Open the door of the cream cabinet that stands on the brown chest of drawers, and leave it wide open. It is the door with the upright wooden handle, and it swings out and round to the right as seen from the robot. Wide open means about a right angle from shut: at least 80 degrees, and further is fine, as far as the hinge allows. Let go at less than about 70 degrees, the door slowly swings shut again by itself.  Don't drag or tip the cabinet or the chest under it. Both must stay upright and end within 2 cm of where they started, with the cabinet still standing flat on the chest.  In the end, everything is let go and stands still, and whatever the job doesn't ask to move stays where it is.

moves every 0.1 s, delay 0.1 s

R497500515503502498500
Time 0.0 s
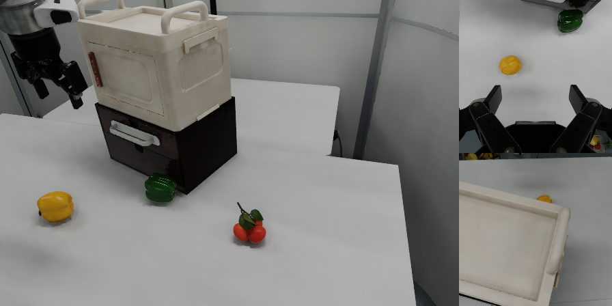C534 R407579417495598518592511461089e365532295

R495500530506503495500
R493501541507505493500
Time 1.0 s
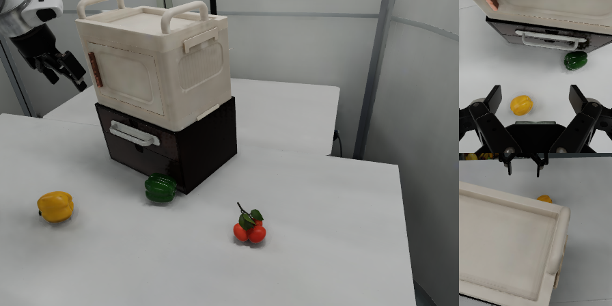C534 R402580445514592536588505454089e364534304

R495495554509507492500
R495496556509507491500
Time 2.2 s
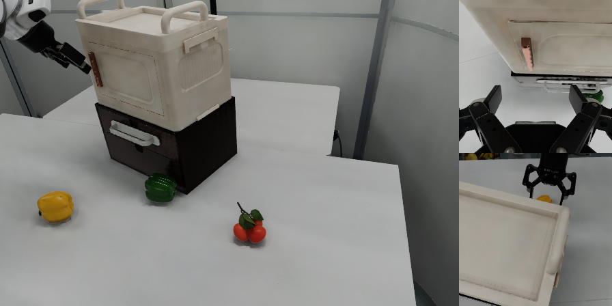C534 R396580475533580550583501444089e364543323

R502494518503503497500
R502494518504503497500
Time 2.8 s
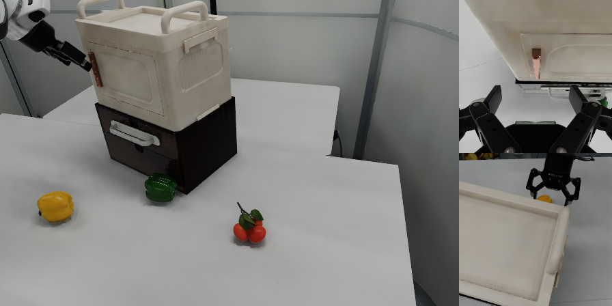C534 R395580479535578551582501443089e364546327

R503494507502502498500
R503494507502502498500
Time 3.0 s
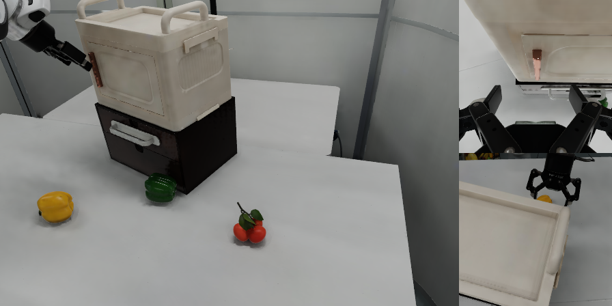C534 R396580479536578551582500443089e364546327

R503495506
R502496506
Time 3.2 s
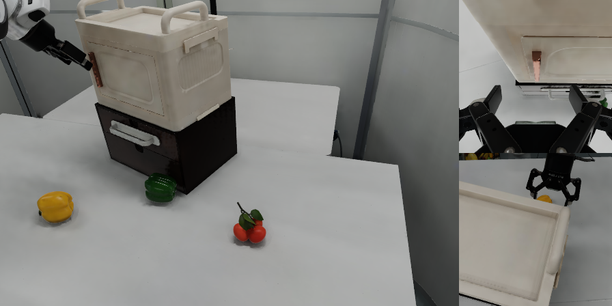C534 R396579480536578552582500442089e364546327

R501498504
R501499503
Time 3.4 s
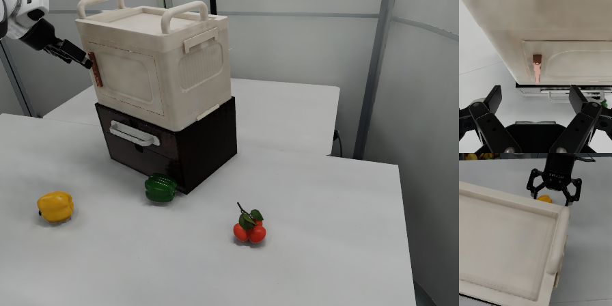C534 R396579481537577552581500442089e363547328

hold
hold
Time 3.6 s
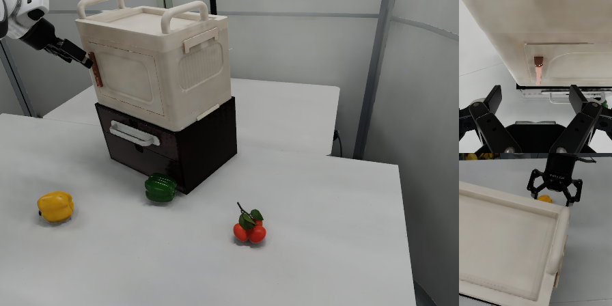C534 R396579481538577552581500441089e363547328

hold
hold
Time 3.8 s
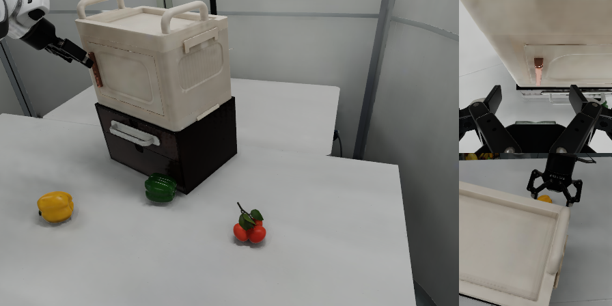C534 R396579482538576552581500441089e363547329

hold
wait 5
R502500501499500500460
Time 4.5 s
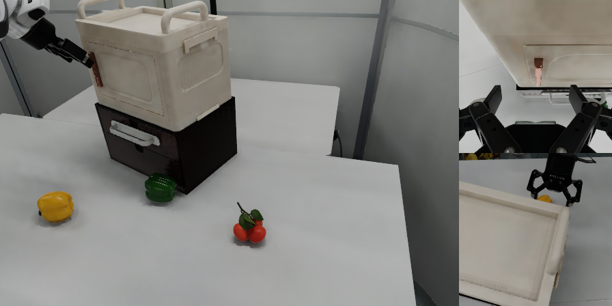C534 R396579482538576552581500441089e363547329

R504500503499500500460
R506500506499500500460
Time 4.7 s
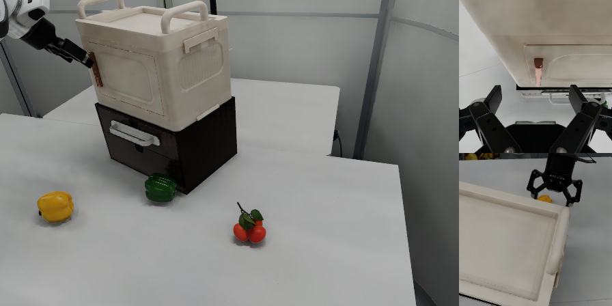C534 R396578482538576552581500441081e363547329

R508501508499500500464
R509501509499500500480
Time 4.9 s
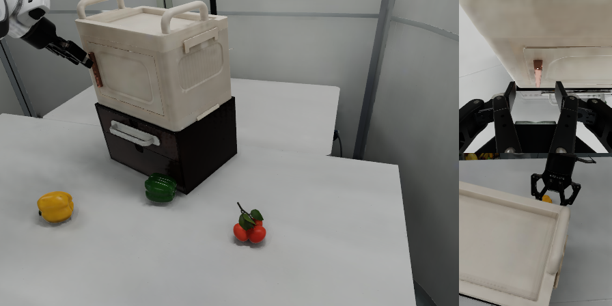C534 R397578482538576552581500441053e363548329

R509501510499499500487
R507501509
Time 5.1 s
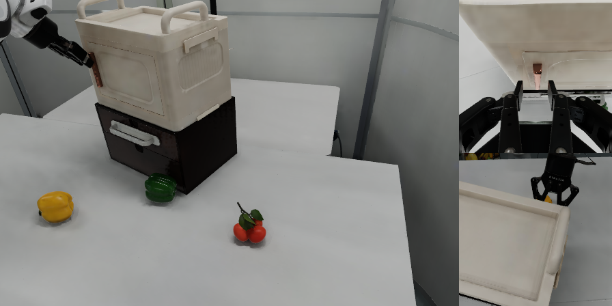C534 R398578483539576552580500440037e364549331

R505501506
R504501504
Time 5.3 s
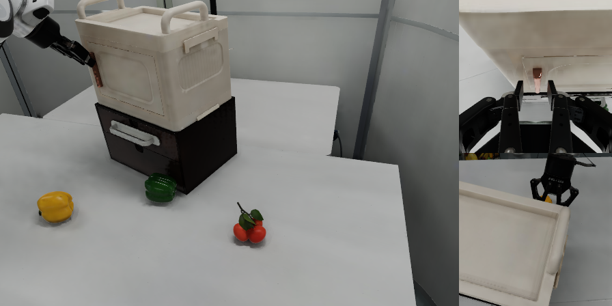C534 R399578484539576552580500440036e364550332

R503501502
R503500501
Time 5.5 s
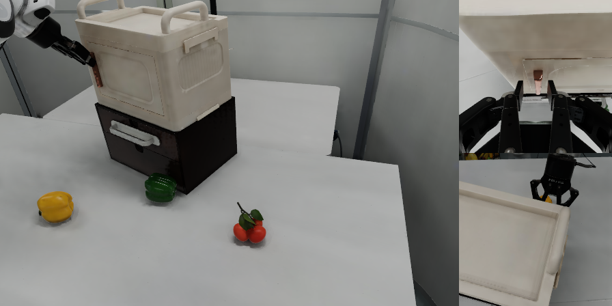C534 R399579485539576552580500440036e364550332

R502500501
hold
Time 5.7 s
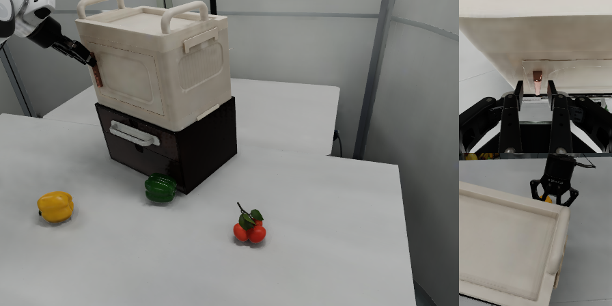C534 R399578485539576552580500440036e364551332

hold
R498502501
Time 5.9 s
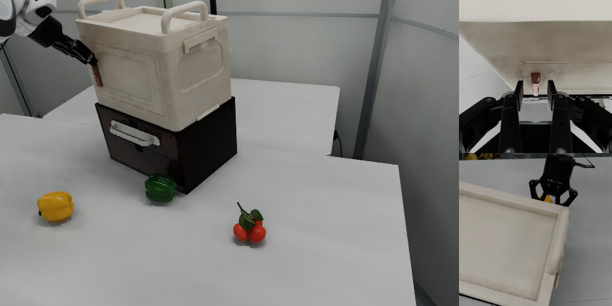C534 R400578485539576552580499441036e364551333

R498501500
R498501500
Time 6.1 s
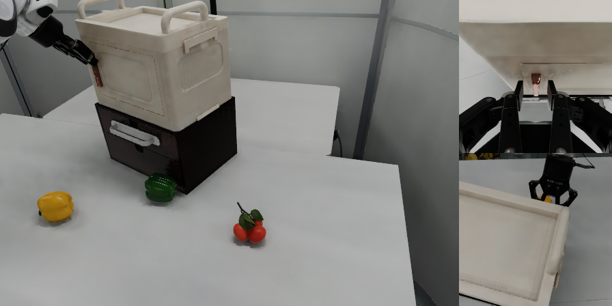C534 R400578485539576552581499441036e364551333

hold
hold
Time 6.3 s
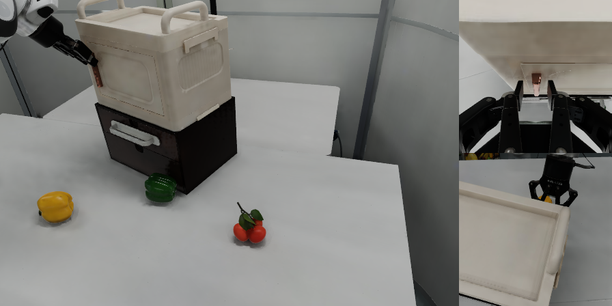C534 R400579485538577552581499441036e364551333

hold
hold
